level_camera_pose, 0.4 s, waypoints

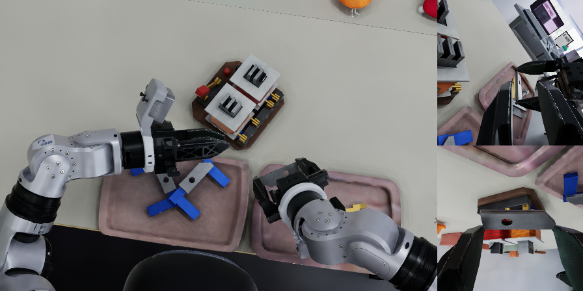R 85 821 170, -23 77 60, -92 4 -39, 60. L 1 776 202, 97 20 15, 24 -76 -60, 21. Camera 916, 0 97 25, 100 0 0
R521705292477577560408504461060 L500694301597520515524424440021

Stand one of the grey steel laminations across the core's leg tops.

R515700295470567568412508453019 L500693300597519515524423441020
